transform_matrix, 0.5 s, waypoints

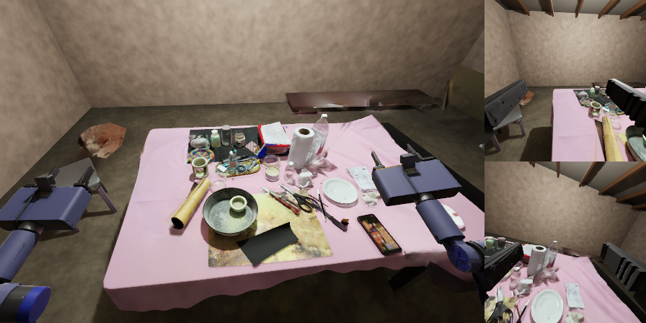R 590 -426 391, 99 1 12, -2 -96 29, 82. L 518 437 385, 100 1 8, 1 -100 2, 82. Base. Camera 130 -1 766, 75 0 -66, 0 -100 0
right matrix: -0.114 -0.024 0.993 0.590 0.292 -0.956 0.010 -0.426 0.950 0.291 0.116 0.391; gripper: 0.082
left matrix: -0.082 0.007 0.997 0.518 0.017 -1.000 0.008 0.437 0.996 0.017 0.082 0.385; gripper: 0.082
base: 0.000 0.000 0.000

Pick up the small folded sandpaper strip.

right matrix: -0.115 -0.023 0.993 0.590 0.291 -0.957 0.012 -0.426 0.950 0.291 0.117 0.391
left matrix: -0.080 0.007 0.997 0.518 0.017 -1.000 0.008 0.437 0.997 0.018 0.080 0.385
base: 0.024 -0.006 0.017
